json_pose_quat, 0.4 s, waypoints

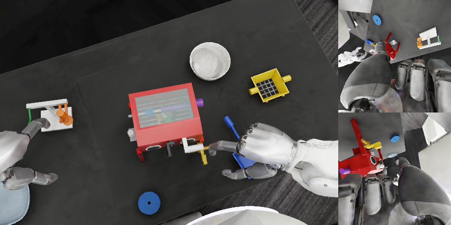R 301 -108 188, 14 66 -74, -93 -17 -33, 41, tips -53 -70 200, -50 -118 200, -24 -75 100, -4 -78 94, 14 -85 84. L 440 250 280, -2 -21 -98, 99 -11 0, 96, tips -63 45 199, -65 159 197, -22 76 100, -2 78 94, 15 87 84. Camera 225 53 964, 29 -11 -95, -37 -93 0
{"right": {"position": [0.301, -0.108, 0.188], "rotation": [0.327, -0.751, 0.554, 0.149], "gripper": 0.041, "thumb": [-0.053, -0.070, 0.200], "index": [-0.050, -0.118, 0.200], "middle": [-0.024, -0.075, 0.100], "ring": [-0.004, -0.078, 0.094], "little": [0.014, -0.085, 0.084]}, "left": {"position": [0.440, 0.250, 0.280], "rotation": [0.073, 0.742, 0.662, -0.079], "gripper": 0.096, "thumb": [-0.063, 0.045, 0.199], "index": [-0.065, 0.159, 0.197], "middle": [-0.022, 0.076, 0.100], "ring": [-0.002, 0.078, 0.094], "little": [0.015, 0.087, 0.084]}}

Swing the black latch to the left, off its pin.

{"right": {"position": [0.308, -0.089, 0.188], "rotation": [0.304, -0.808, 0.492, 0.114], "gripper": 0.040}, "left": {"position": [0.440, 0.250, 0.281]}}
